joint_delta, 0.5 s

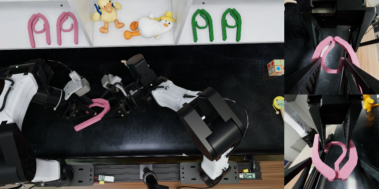R joints 37 112 55 5 -73 -15, 215 105 113, -42 88 -22, 79 23 -57, 89. L joints 8 95 58 -77 50 78, 217 147 126, -16 -79 -59, -80 -24 55, 46. Camera 67 -9 891, 24 -2 -97, -2 -100 1

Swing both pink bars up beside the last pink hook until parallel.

R395463516203488238503 L544479507522478453454
